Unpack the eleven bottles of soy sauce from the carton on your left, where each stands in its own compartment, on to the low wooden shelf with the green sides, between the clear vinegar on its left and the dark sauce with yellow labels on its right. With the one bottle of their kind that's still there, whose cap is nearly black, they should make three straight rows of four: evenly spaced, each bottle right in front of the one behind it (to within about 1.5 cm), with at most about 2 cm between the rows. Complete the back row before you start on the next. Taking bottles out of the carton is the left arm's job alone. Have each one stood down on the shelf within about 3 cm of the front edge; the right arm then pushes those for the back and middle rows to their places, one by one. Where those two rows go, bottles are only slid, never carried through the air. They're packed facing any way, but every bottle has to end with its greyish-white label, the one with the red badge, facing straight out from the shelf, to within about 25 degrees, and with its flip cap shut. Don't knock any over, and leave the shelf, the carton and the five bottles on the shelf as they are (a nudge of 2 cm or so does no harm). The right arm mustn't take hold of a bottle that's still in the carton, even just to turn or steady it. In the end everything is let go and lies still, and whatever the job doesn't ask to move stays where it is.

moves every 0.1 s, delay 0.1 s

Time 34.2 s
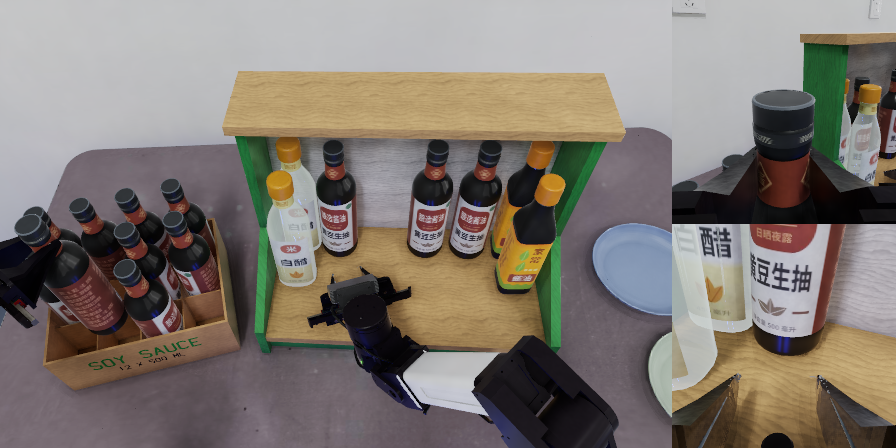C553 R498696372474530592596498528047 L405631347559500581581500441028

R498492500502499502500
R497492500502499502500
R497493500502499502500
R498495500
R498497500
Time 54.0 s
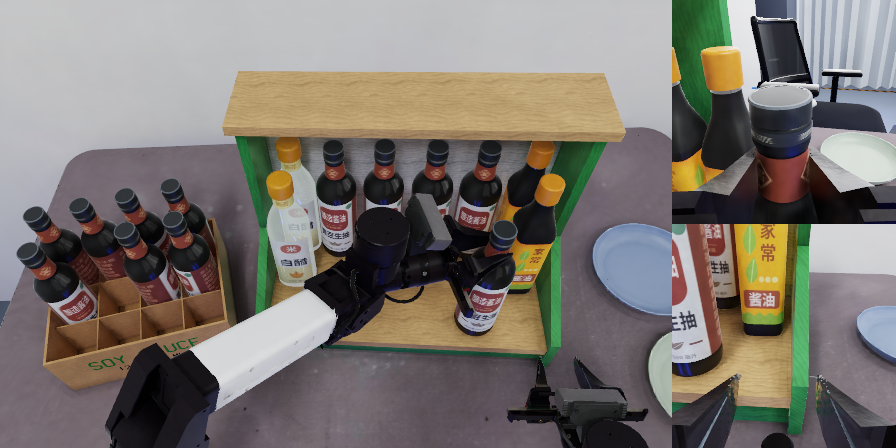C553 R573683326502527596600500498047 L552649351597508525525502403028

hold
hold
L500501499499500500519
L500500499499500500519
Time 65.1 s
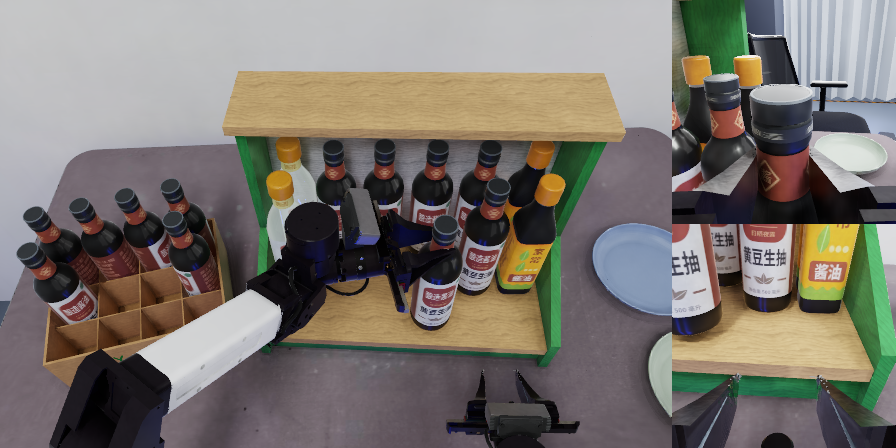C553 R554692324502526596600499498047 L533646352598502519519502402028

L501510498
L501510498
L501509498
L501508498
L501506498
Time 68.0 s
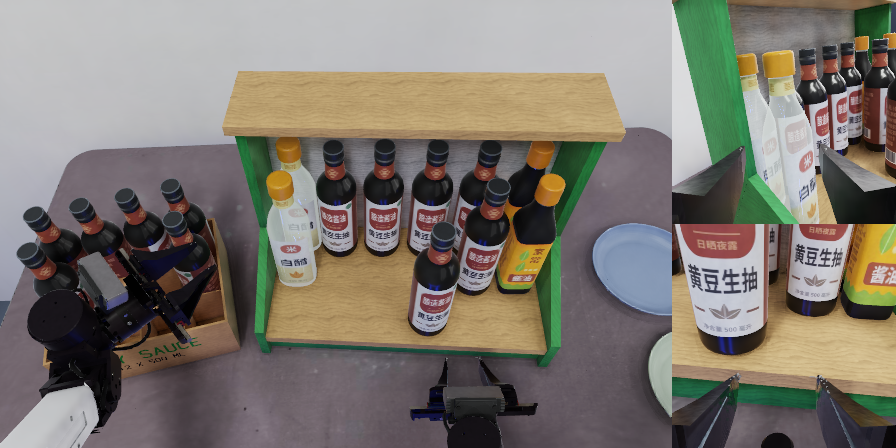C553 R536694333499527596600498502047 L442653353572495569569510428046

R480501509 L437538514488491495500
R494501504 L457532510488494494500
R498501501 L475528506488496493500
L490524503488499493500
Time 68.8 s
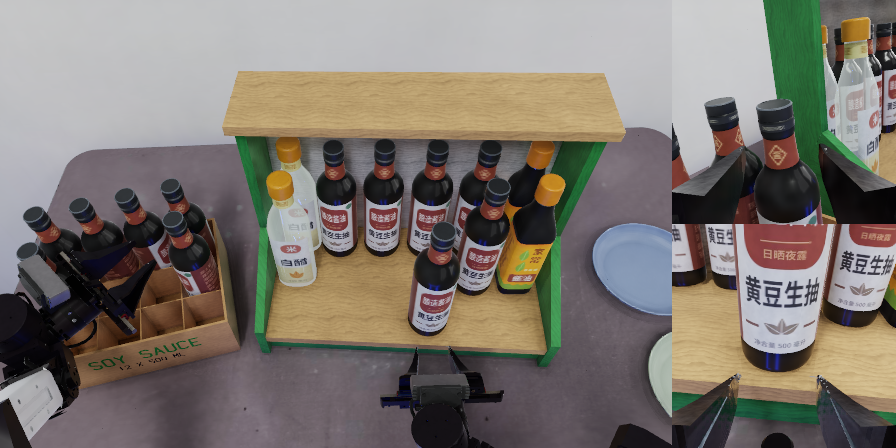C553 R531694335498526596600498502047 L424657358567495574574511434046

L497524501487498493500
L497519501490498494500
L498513501493499496500
L498507501496499498500
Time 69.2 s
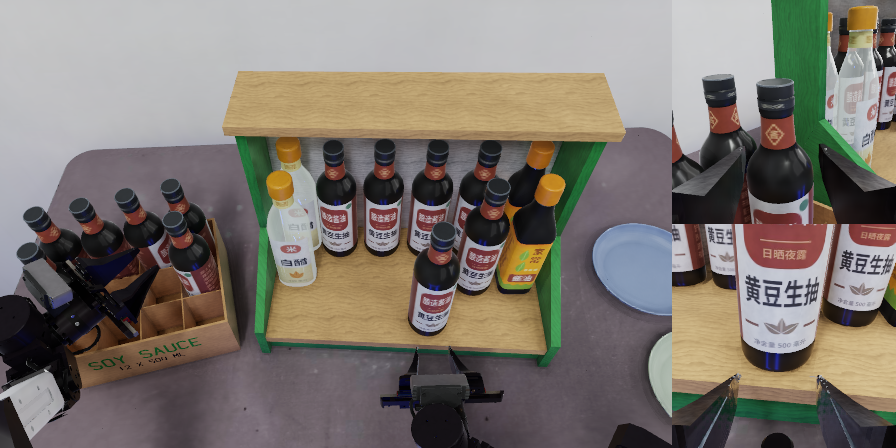C553 R531694335499526596600499502047 L424662358566499575575501434046

L499504500
hold
hold
hold
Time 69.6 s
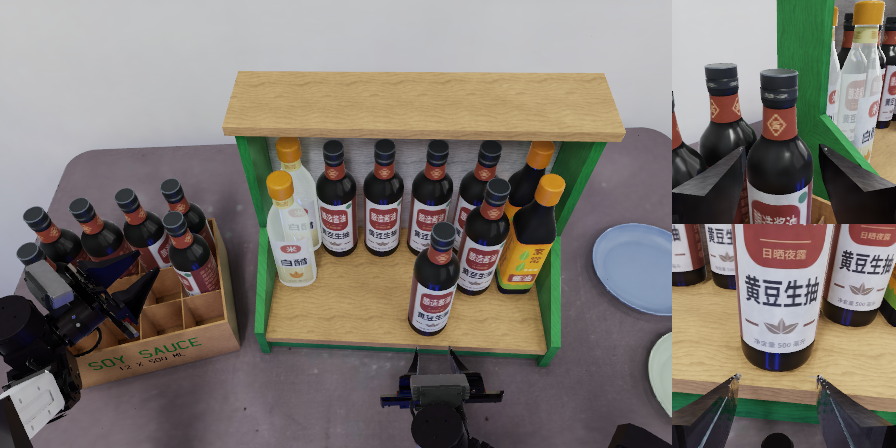C553 R531694335499526596600499502047 L424663358566500575575499434046

hold
R500499504 L502500502
R500499508 L504499505
R499497520 L513499516
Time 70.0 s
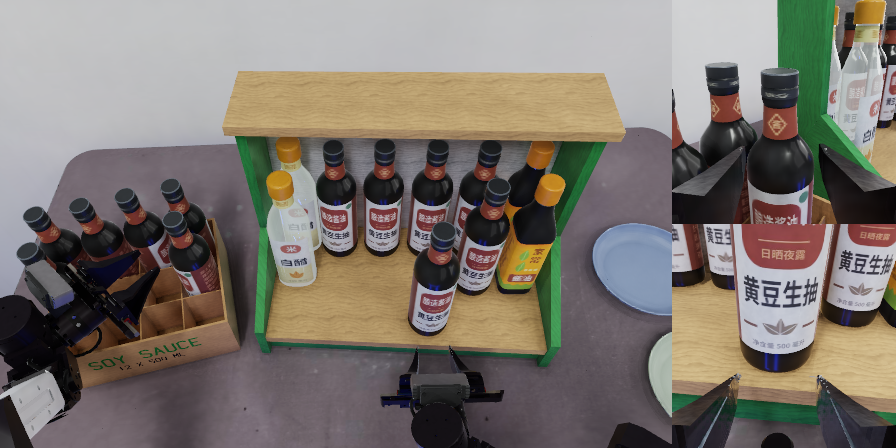C553 R531694336499526596600499501047 L424663359566500575575499434046

R497496529 L520499526
R497497525 L522500529
R498499517 L520501528
R498501515 L516501522
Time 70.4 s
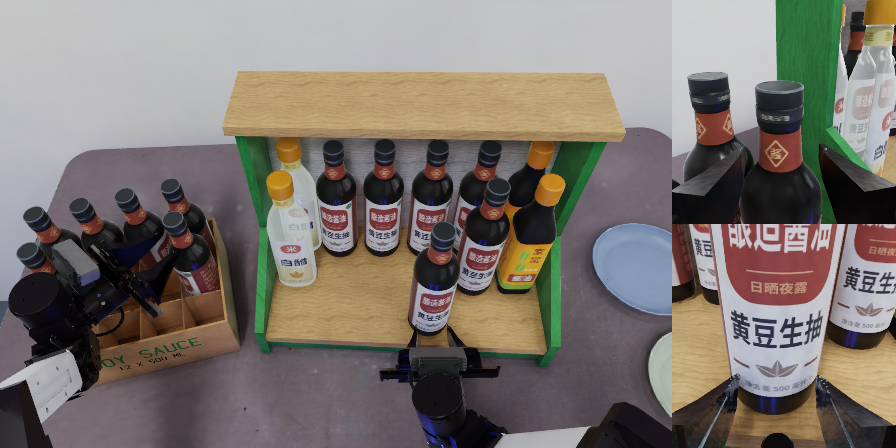C553 R531693345499526596600499501047 L432663369566500575575499434046

R500500517500501499500 L513501516
R502500524500505500500 L507500509500500500464
R503501530499508499500 L503501504500500500464
R504502530499509499500 L501501502500500500478
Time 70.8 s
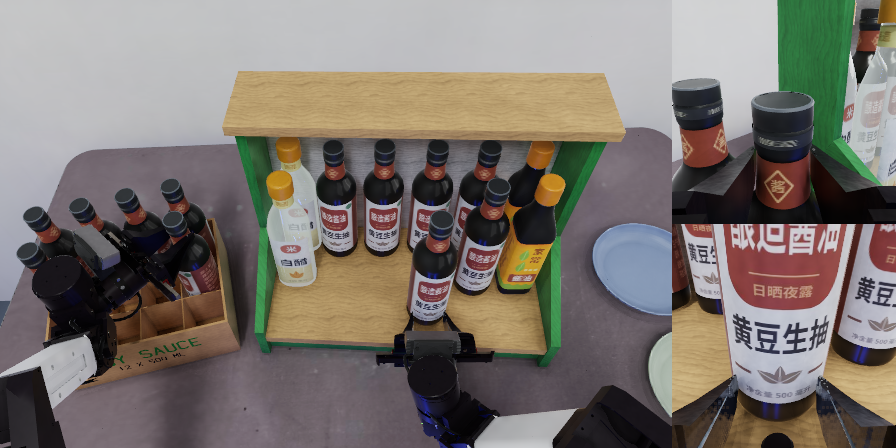C553 R530693353503526596600499497047 L435663372566500575575499434028

R506503526499508499500 L501501501500500500483
R507504520499505499500 L501501501500500500483
R507503516499503499500 L501501501500500500483
R507503514 L501499501
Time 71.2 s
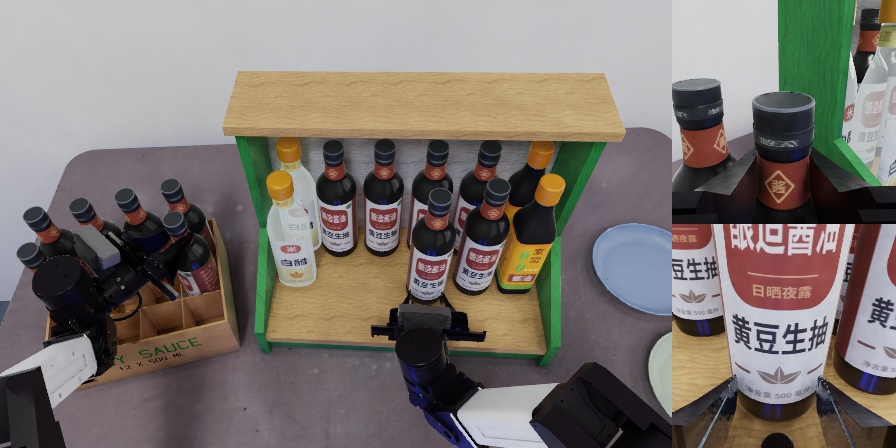C553 R531693361509526596600500491047 L436663372566500575575499434027

R507503514 L500497501501500500490
R506503512 L500484501503500501490
R506504511 L500471501505500501490
R505503507 L500454500505500501490
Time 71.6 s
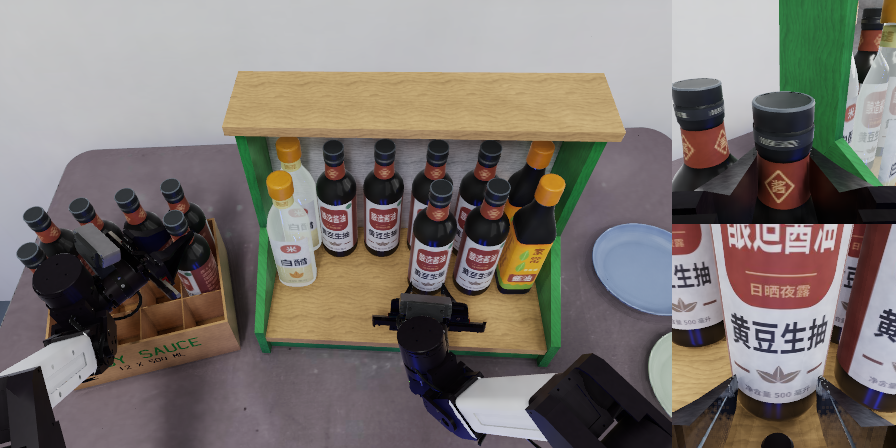C553 R532693364509526596600500490047 L435663373565502576576497435027

R505503504 L501436498507501501490
R504503493 L502421497510502502490
R504502483 L503417496510503502490
R502500468 L502429495509502502490
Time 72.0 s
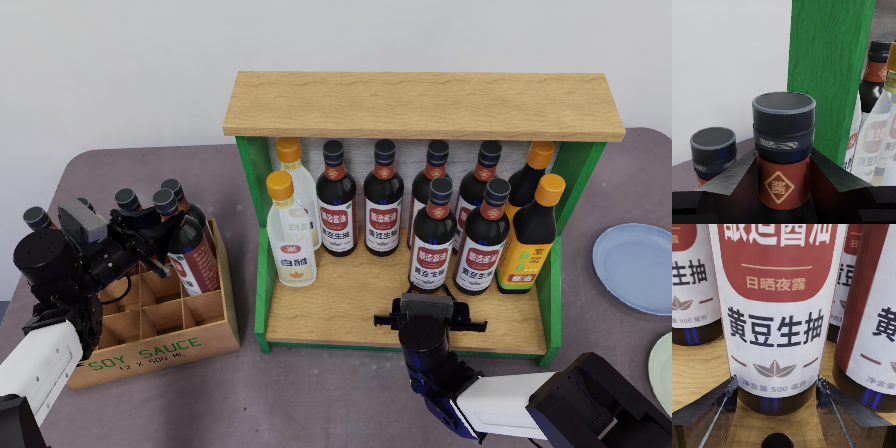C553 R533694362511527596599498489047 L435647375564504577577494436027

R498497459 L503441494508502502490
R499498472 L503457494508502502490
R500499488 L503465494510502503490
R502500497 L503467494511502503490
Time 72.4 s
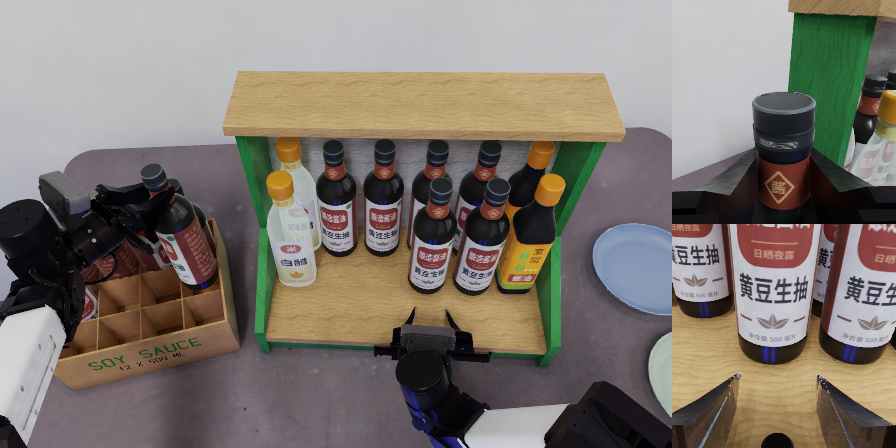C553 R532693351510527596599499490047 L435640375564506576577491436027

L503466494512502503490
L503465494513502503490
L503465494513502504490
L503465494513502504490
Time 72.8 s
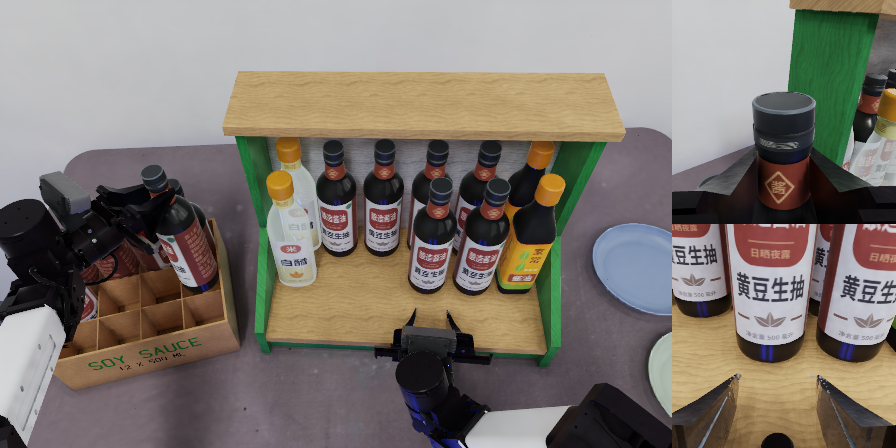C553 R532693351510527596599499490047 L435639375564506576577491436027

L503470495512502503490
L502482497508501502490
L500493499503500501490
L499498500
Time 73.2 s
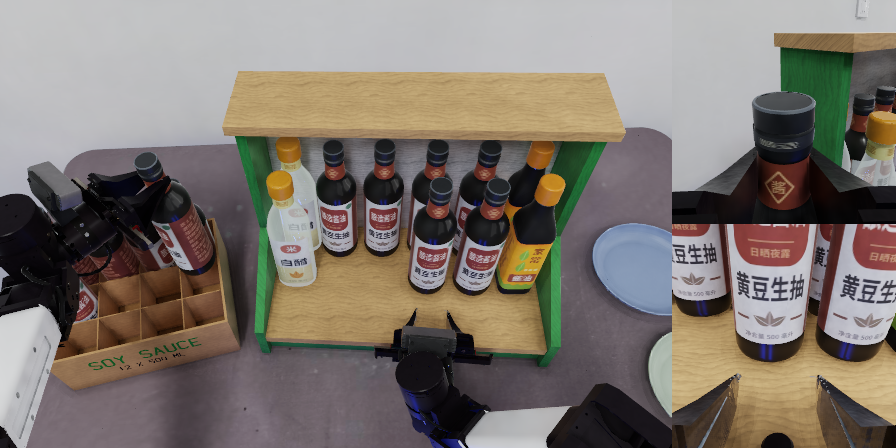C553 R532693351510527596599498490047 L435632373566500575575499434027

L499498500
L499498500
hold
hold
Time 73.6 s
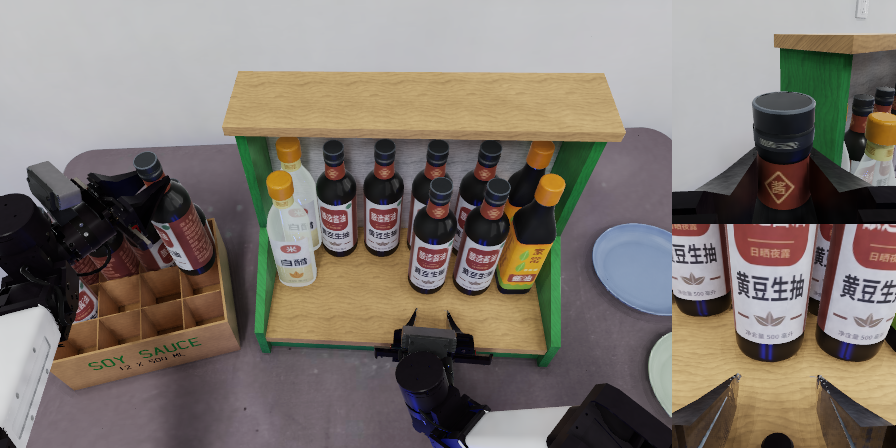C553 R532693351510527596599498490047 L435632373566500575575499434027

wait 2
R501500498
R502500495 L501499499
R510499478500498500500 L507495494500497500490
R516498462500496500500 L513490488500494500490
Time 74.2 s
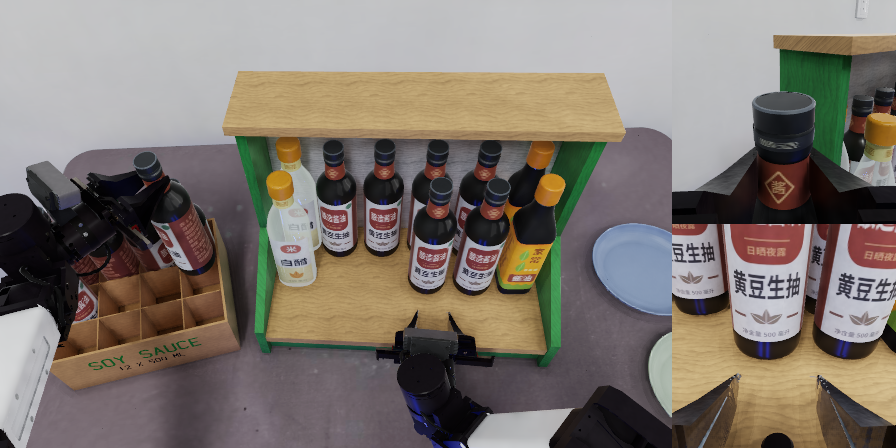C553 R534694347510527596599498490047 L436631372564500577577499436027

R521496451501495501500 L527486479500490500490
R523496445501494501500 L538486473498487499490
R518497460501496501500 L549490471497484499490
R511499476 L553494473498482499490
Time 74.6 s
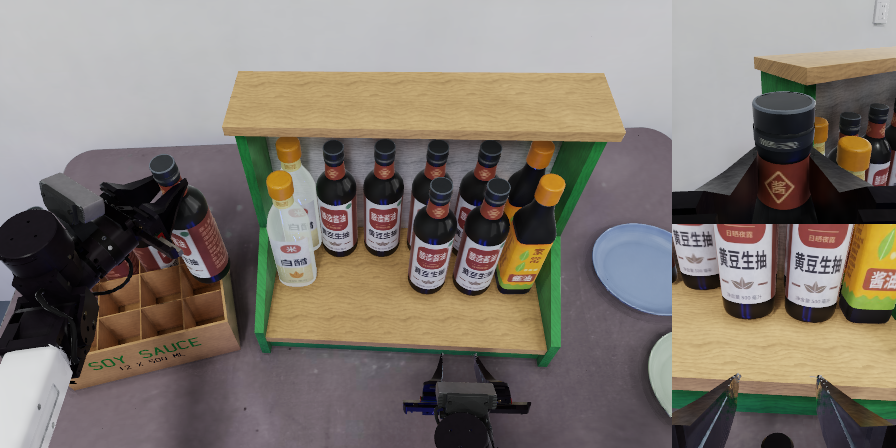C553 R542692328503526597600499498047 L451624361552500585585499448027

R504500490 L554502479498480500490
R502500497 L552505484499478500490
L551509492500477500490
L552511498502477499490
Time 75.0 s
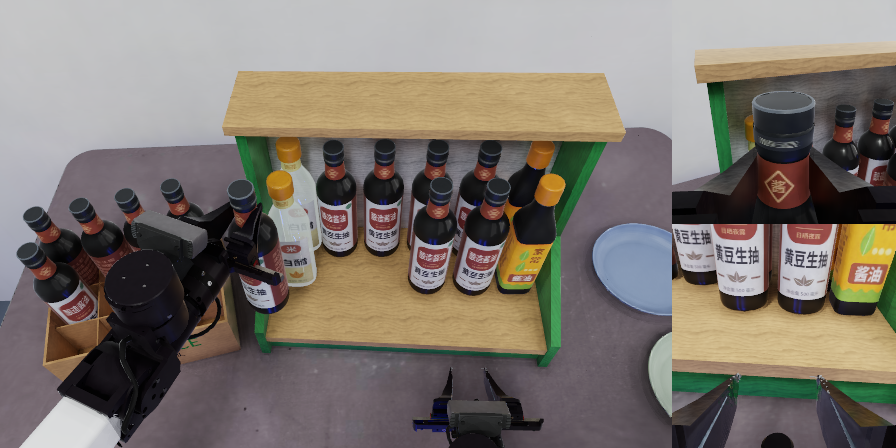C553 R543692325503526596600499498047 L475627352533506594594500467027

L553513504503476498490
L553511506504476497490
L551511506504478495490
L547515506503478495490
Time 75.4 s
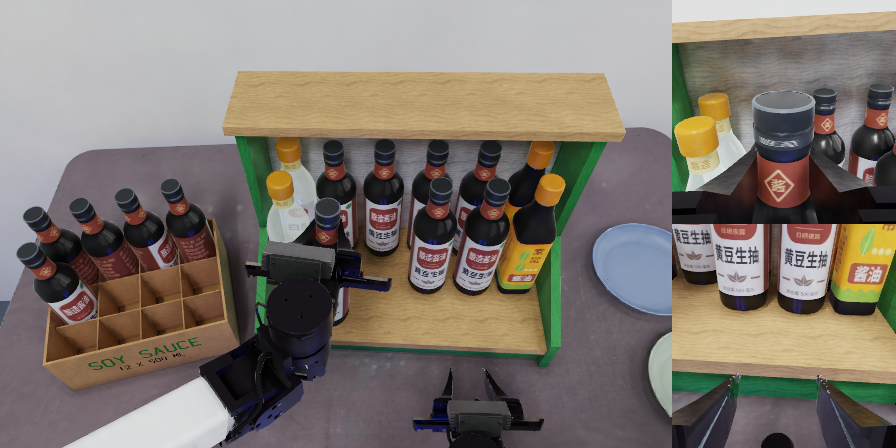C553 R543692325503526596600499498047 L499635353508505600600502492027

L535520505502482496490
L525524504501485498490
L511521503500489499490
L503519502500494499490
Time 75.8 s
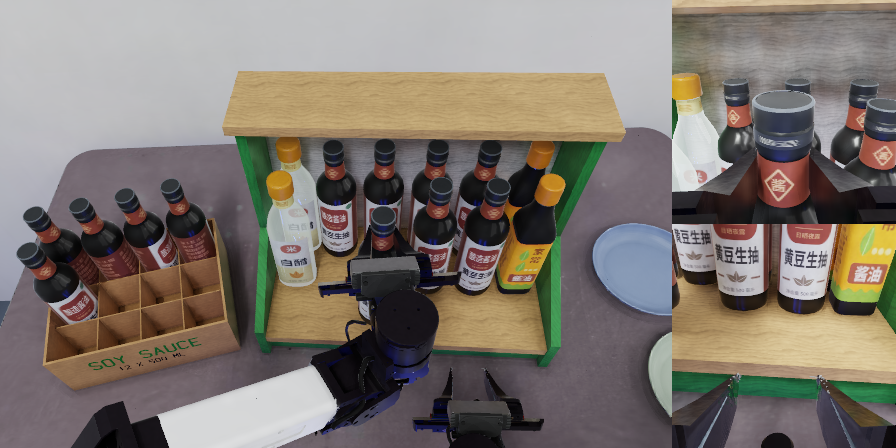C553 R543692325503526596600499498047 L511643355490503599600500510027

L499515500
L500515500
L500514500
L501513500
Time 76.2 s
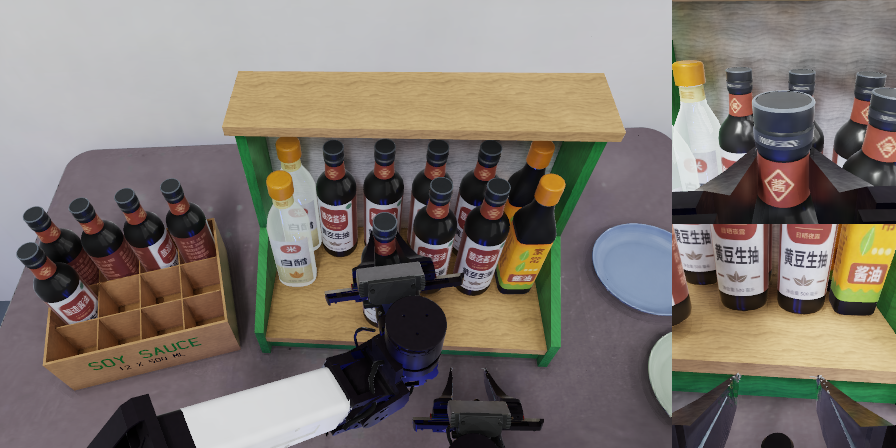C553 R543692325503526596600499498047 L511645355488502599599498512027

L500510500
L500508500
L501508500
L501508499
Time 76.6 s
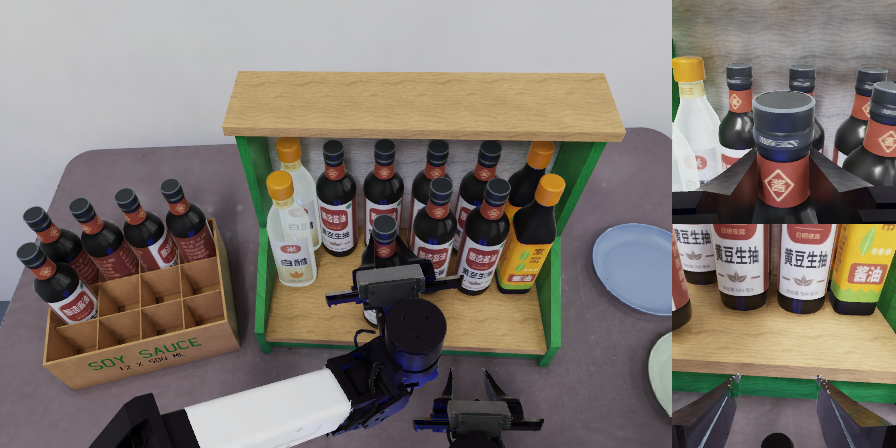C553 R543692325503526596600499498047 L511646355488502599599498512027

L501508500
L500507499
L500504499
hold
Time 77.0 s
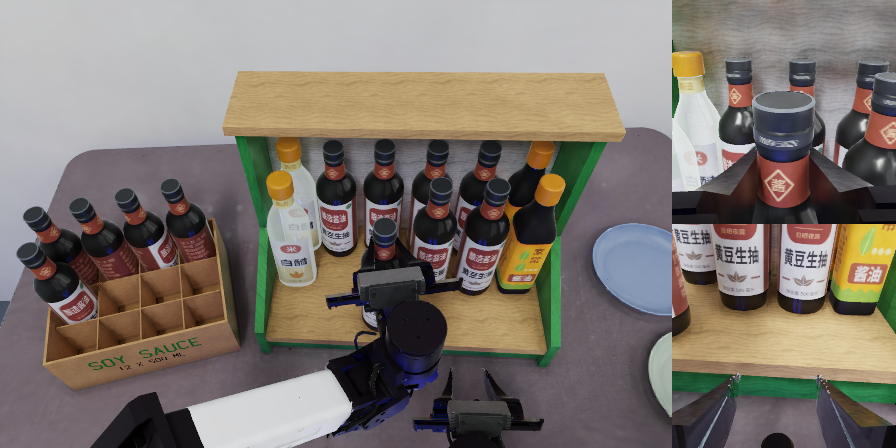C553 R543692325503526596600499498047 L511648355488503599599499512027

hold
hold
L500502500500500501520
L500503500500500501520
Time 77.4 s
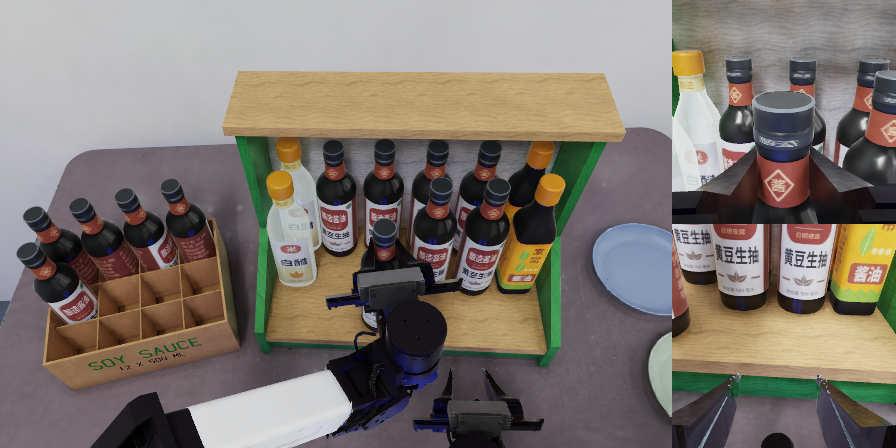C553 R543692325503526596600499498047 L511647355488502599599497512033

L500504499499500502513
L502520499495500509500
L505525485494500511500
L507525471495500512500
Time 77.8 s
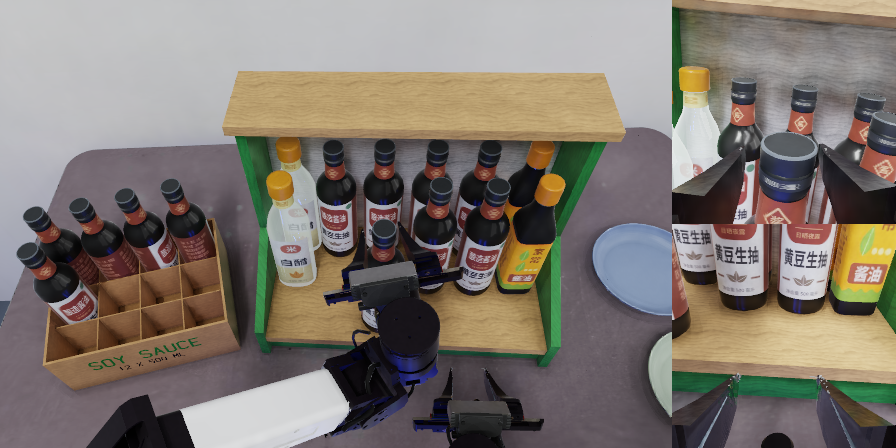C553 R543692325503526596600499498047 L510642353487498599599489513046

L498525456495500512500
L486524450496500512500
L461525461496499512500
L443527473496499511500
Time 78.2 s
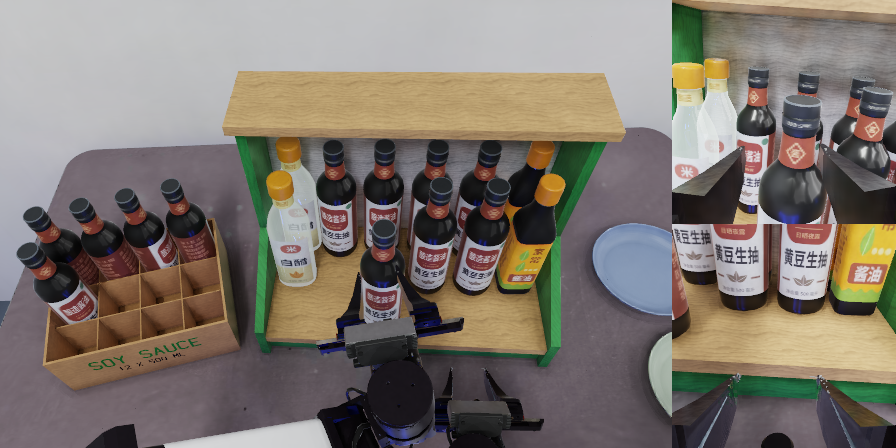C553 R543692325503526596600499498047 L504644335488498599599491512046

L431527487496499510500
L429527494496500510500
L430528499496501510500
L432529500495502511500
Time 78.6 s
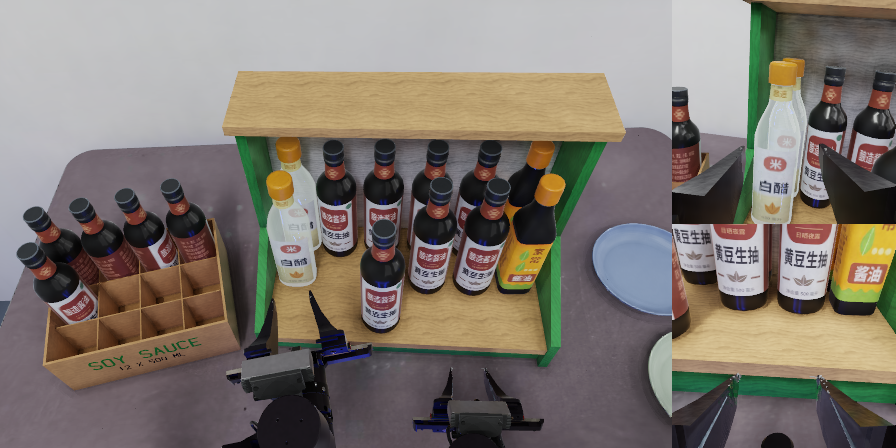C553 R543692325502526596600499498047 L474647332484496599598490516046

L432530503494502511500
L432531505493503511500
R498500500 L433533506492503510500
R495500501 L435535507490504509500
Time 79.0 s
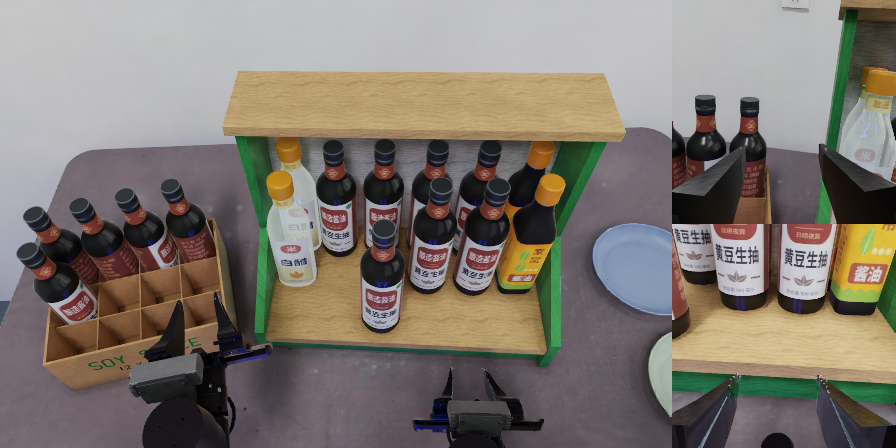C553 R543692325502526596600498498047 L443648334481491598598491518046

R478500506 L436537508489504508500
R463500510 L437539508488505506500
R448501514 L437540508488506503500
R441501517 L437539509489506500500
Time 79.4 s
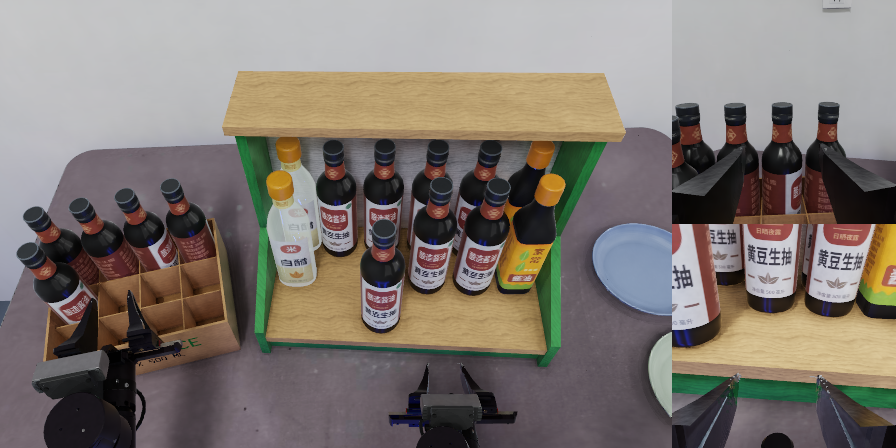C553 R531692328501527596600498499047 L417651336480490597598499520046

R448501515 L438538509490506498500
R459502512 L438534508492505497500
R479502506 L453528506494504496500
R493501502 L468526504494504495500
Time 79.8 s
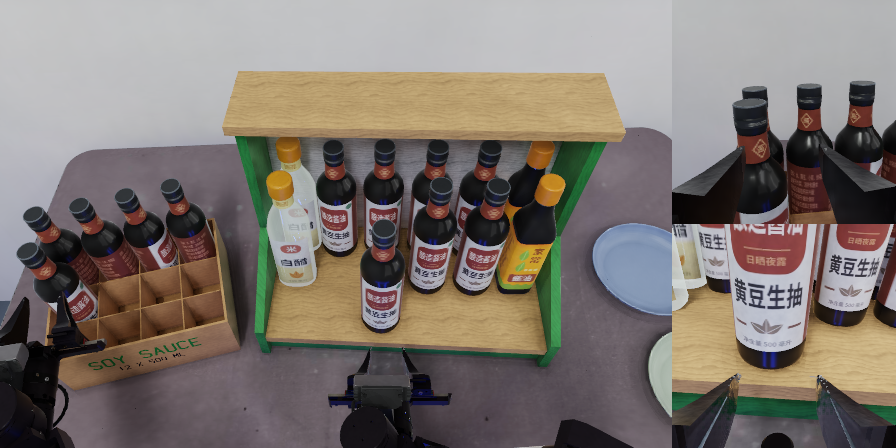C553 R511693335501527596600499499047 L388658341482494598598503518046

L486524502494503495500
L496525500493502494500
L501525499493501493500
L501526499493501493500
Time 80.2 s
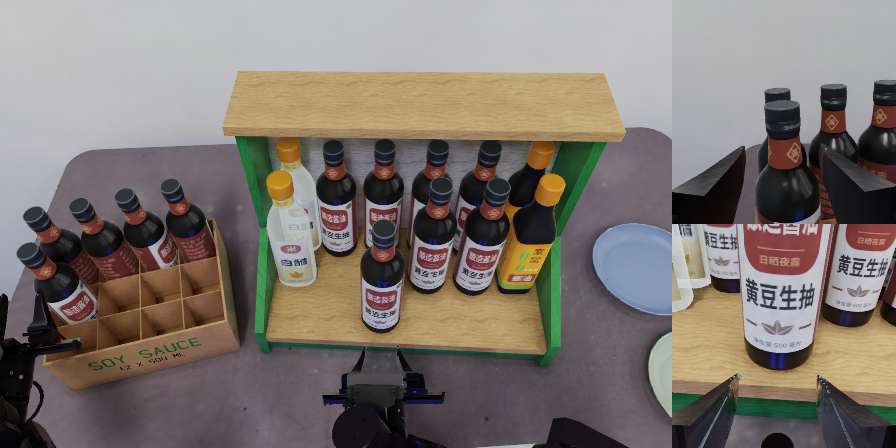C553 R511693335502527596600499499047 L384657342484493598599504516046

L501526499493501492500
L501527499492501492500
L501521499494500494500
L501514500496500496500
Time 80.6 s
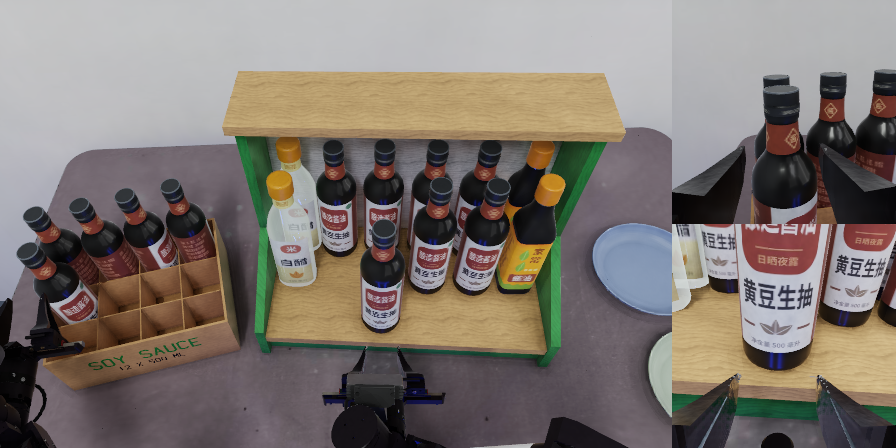C553 R511693335502526596600498498047 L385662341484498599599500516046

L500507500498500498500
L500503500
hold
hold
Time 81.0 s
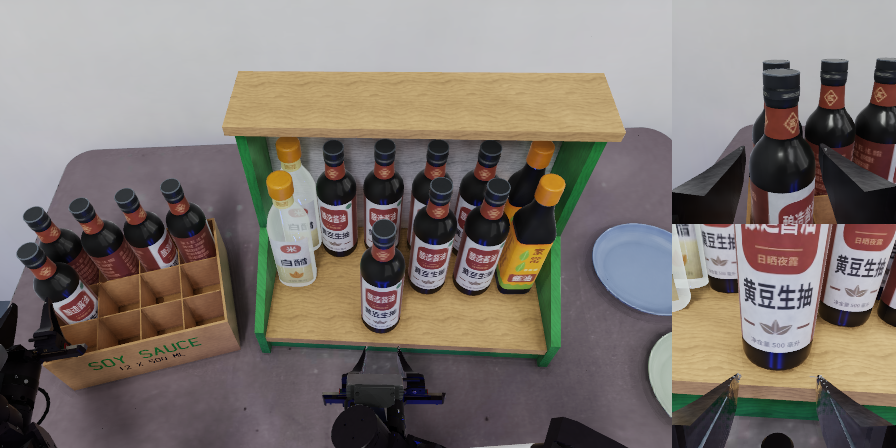C553 R511693335503526596600498498047 L385664341484500599599499516046

hold
R500501504 L500500503
R500501509 L499500506
R499501522500502500500 L497499520
R498500532500503501500 L495498531
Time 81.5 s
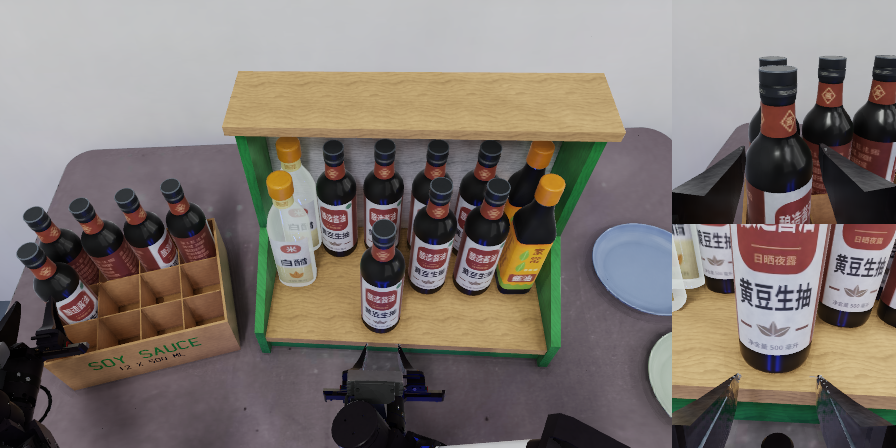C553 R511693339505526596600498496047 L385664345486501599599498514046

R499500529 L493497534
R499500521 L492496533
R499500515 L494497527
R499500515 L495497520
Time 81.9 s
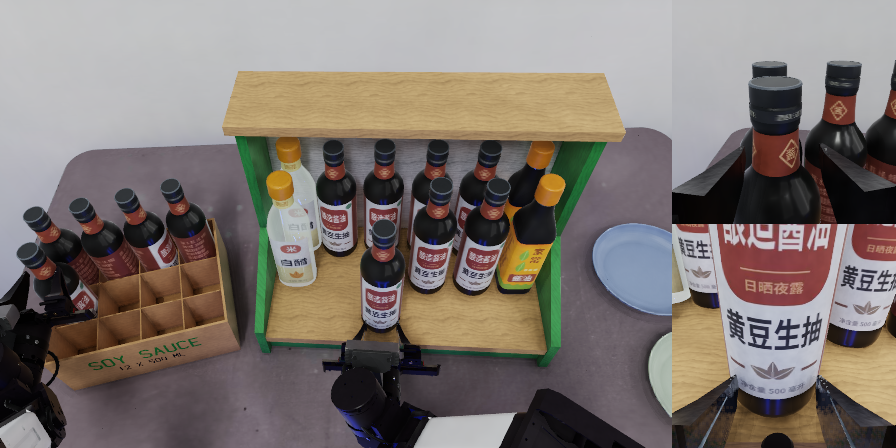C553 R511694347506527596600499494047 L383664358486501599599498514046

R503501522500498499500 L496498511500499501464
R505501530500497500500 L498498504500499501464
R505501532500497500500 L500499501500500501478
R506502530500497499500 L500500501500500501482
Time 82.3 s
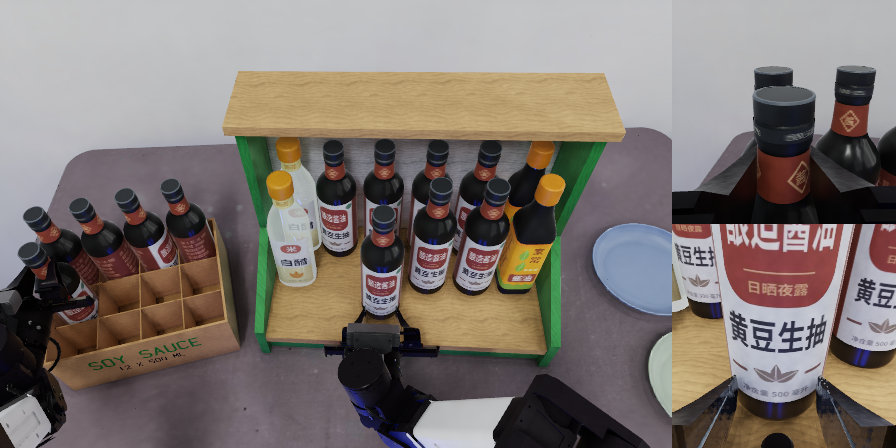C553 R512694356503526596600500497047 L382664360484501599599498516028

R506503523 L500499501500500501482
R505502518 L500499501500500501482
R505502515 L500498501
R505503515 L500496501501500501490
